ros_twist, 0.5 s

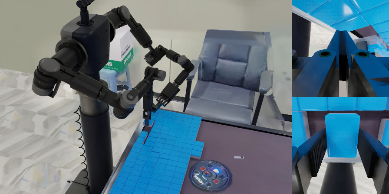R 347 -1 52, 0 0 -100, 4 -100 0, 36. L 352 103 62, -44 -65 -62, 83 -56 0, 0. Camera 872 -1473 1293, -28 78 -56, 94 34 0

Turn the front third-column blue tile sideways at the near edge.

right_twist: {linear: {x: 0.001, y: -0.020, z: 0.005}, angular: {x: 0.00, y: 0.00, z: 0.00}}
right_gripper: {position: 0.025}
left_twist: {linear: {x: 0.000, y: 0.000, z: 0.000}, angular: {x: 0.00, y: 0.00, z: 0.00}}
left_gripper: {position: 0.000}
